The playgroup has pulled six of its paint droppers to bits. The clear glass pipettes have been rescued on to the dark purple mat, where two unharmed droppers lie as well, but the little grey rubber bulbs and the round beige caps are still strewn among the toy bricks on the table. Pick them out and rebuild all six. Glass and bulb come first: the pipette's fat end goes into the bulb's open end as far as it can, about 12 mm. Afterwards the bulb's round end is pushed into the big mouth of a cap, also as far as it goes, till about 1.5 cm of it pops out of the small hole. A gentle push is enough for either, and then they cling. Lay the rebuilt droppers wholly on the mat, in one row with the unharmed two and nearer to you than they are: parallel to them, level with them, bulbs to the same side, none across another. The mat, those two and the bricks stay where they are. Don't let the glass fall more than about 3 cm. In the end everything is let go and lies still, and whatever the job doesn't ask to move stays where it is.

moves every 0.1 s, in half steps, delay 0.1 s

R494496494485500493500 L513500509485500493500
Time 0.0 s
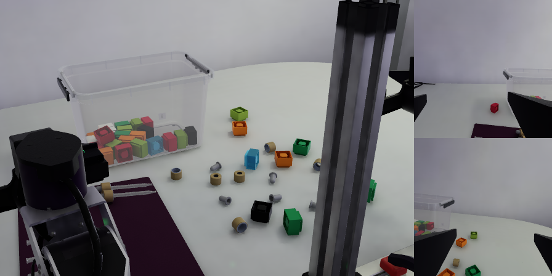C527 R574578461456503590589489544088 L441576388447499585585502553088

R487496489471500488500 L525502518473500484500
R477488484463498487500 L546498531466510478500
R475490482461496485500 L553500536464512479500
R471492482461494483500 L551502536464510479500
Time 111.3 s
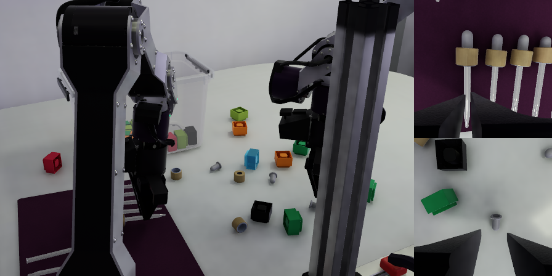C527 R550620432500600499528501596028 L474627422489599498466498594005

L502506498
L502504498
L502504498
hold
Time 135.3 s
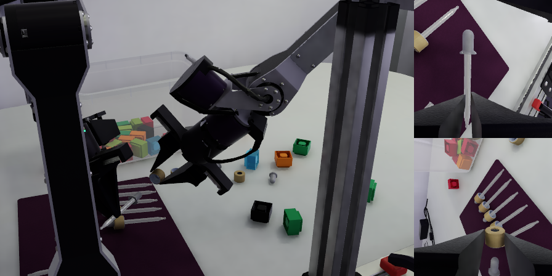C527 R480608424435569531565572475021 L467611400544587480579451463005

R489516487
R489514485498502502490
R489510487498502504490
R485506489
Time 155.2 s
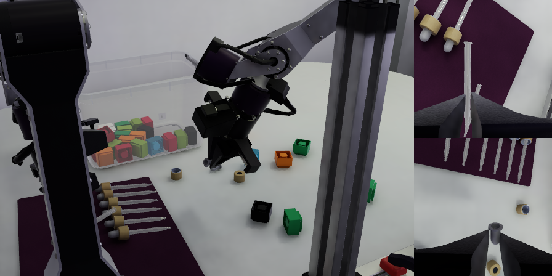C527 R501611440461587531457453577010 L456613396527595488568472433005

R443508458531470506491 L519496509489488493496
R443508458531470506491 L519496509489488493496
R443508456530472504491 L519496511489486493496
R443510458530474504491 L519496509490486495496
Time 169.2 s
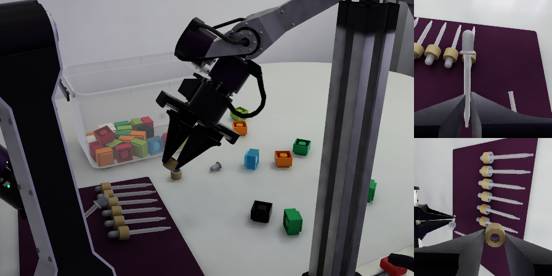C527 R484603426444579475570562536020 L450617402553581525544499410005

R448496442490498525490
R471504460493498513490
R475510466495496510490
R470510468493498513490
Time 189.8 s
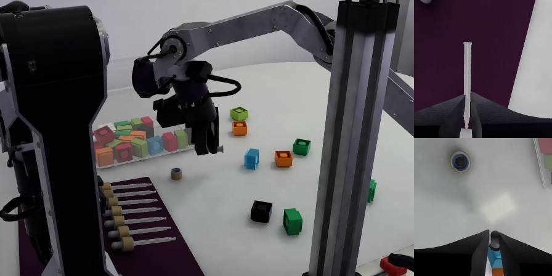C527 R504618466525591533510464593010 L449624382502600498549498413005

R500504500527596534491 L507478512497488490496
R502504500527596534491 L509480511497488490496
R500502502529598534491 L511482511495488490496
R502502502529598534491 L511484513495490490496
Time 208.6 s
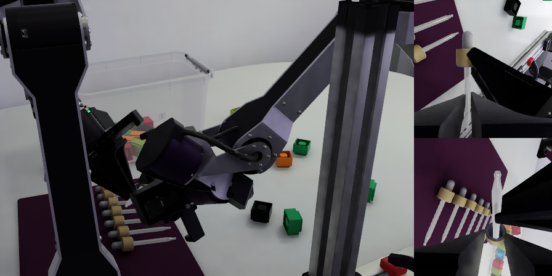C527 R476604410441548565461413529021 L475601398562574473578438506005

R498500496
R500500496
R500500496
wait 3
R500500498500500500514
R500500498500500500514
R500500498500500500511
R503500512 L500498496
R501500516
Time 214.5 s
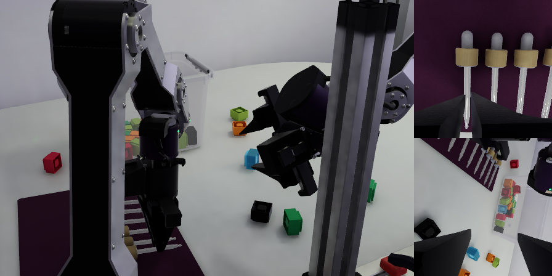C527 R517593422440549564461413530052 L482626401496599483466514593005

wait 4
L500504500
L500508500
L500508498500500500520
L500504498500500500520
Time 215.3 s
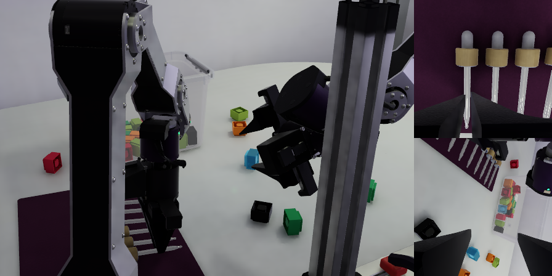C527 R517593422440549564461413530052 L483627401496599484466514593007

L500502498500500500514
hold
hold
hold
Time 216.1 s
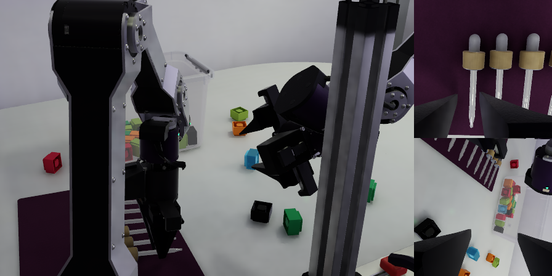C527 R517593422440549564461413530052 L482626399496598482466515593024

L498420526
L495422540504500500521
L492426549504500500521
L490436553504500500510
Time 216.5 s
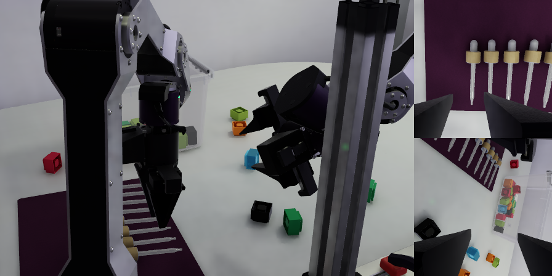C527 R517593422440549564461413530052 L483612403496598482466515593039

L488446553
L488454553
L486458555
L486460555
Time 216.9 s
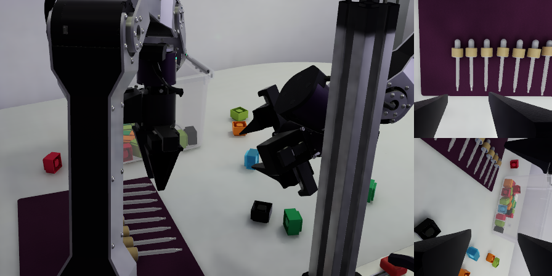C527 R517593422440549564461413530052 L481601412496599483466514593044

L486460557
L486460557
L486460557
L489478537
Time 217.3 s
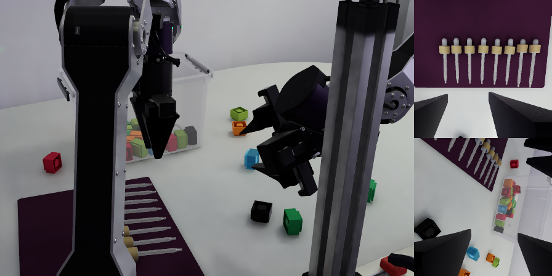C527 R517593422440549564461413530052 L479593422496599483466514593044

L493494519
L496502502
L496502500
L496498500
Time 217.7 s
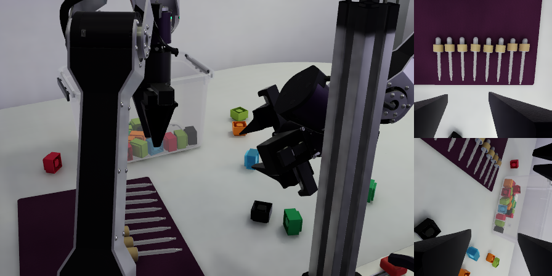C527 R517593422440549564461413530052 L479592425496599484466514593044

L496498500
hold
hold
hold
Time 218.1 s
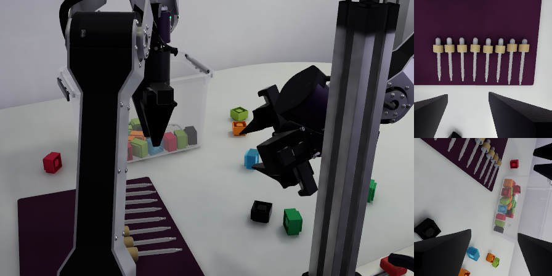C527 R517593422440549564461413530052 L478591425496599484466514593044

hold
hold
hold
hold
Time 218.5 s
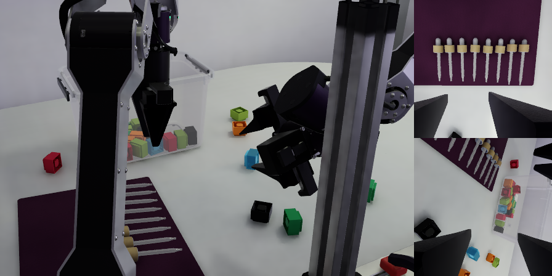C527 R517593422440549564461413530052 L478591425496599484466514593044

hold
hold
hold
hold
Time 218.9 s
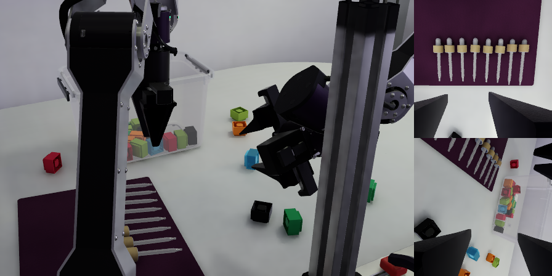C527 R517593422440549564461413530052 L478591425496599484466514593044

hold
hold
hold
hold
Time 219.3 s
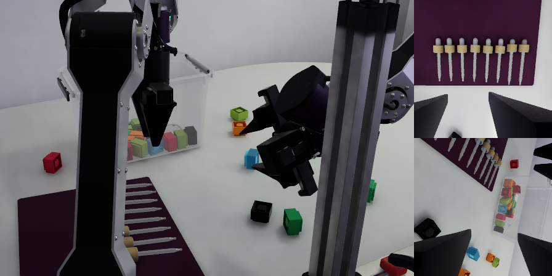C527 R517593422440549564461413530052 L478591425496599484466514593044

done
